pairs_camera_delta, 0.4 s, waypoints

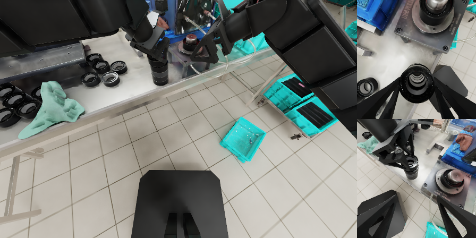R 63 -209 338, -68 5 73, 43 -78 45, 85. L -74 -218 390, 23 14 96, 81 52 -27, 66. Base. Camera 343, 2 -49 -87

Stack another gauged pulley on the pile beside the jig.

R: position x=+0 y=+0 z=+0 rotation rx=-0.1 ry=+0.0 rz=+0.1 grip=+1 | L: position x=+0 y=+2 z=+2 rotation rx=-0.2 ry=+0.0 rz=+0.0 grip=-12 | base forward=+0 left=+0 turn_left=+0.0
